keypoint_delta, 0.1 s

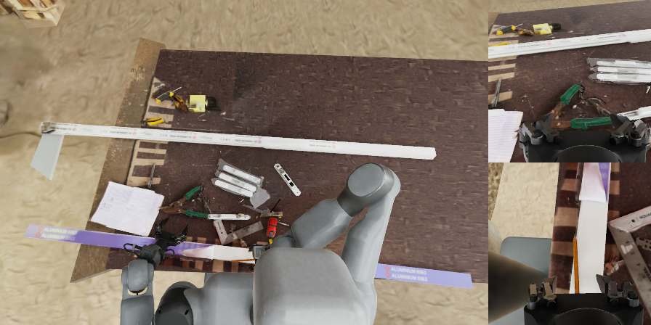R 41 1203 98, -34 94 -2, -6 0 100, 63. L -259 1135 241, 25 59 77, 95 -1 -30, 89. Camera 1277, 1 91 41, 100 -1 0

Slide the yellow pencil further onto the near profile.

R500503500498501539502501461
